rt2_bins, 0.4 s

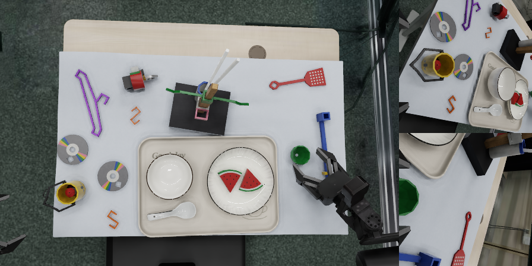R 278 -336 48, 71 46 -54, 55 -84 1, 71. L 152 363 126, 29 -65 -71, -91 -40 0, 86. Camera 298 16 867, 6 -8 -100, 1 -100 8

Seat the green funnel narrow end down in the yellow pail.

0 137 133 121 128 130 127 93 128 128 128 128 128 128 47
